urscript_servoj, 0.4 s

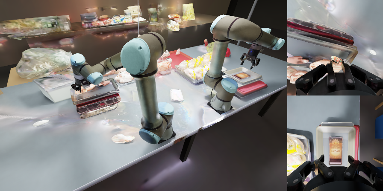R joints 0 -100 117 -107 -90 -177, 132 -683 215, 0 1 -100, -100 5 0, 88. L joints 122 -80 110 -144 -98 17, 464 690 201, 41 10 -91, -25 97 0, 32. Camera -483 666 813, 70 -35 -63, -45 -89 0
servoj([-0.0053, -1.7447, 2.0445, -1.8695, -1.5703, -3.0870]) # right
rq_move(0) # right
servoj([2.1306, -1.4010, 1.9256, -2.5179, -1.7084, 0.2912]) # left
rq_move(161) # left

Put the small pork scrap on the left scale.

servoj([2.1376, -1.3838, 1.9189, -2.5255, -1.7198, 0.3059]) # left
rq_move(255) # left
